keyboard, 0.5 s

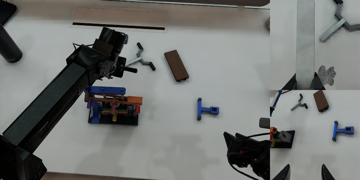R 235 558 138, -36 58 73, 89 46 7, 39. L -69 664 399, 7 86 51, 97 6 -23, 19. Camera 765, 0 91 42, 100 0 0

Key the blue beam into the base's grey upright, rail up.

R> a85 f1 w3 k24 e1 j32 L> a16 r121 s66 i4 e10 j10 x19
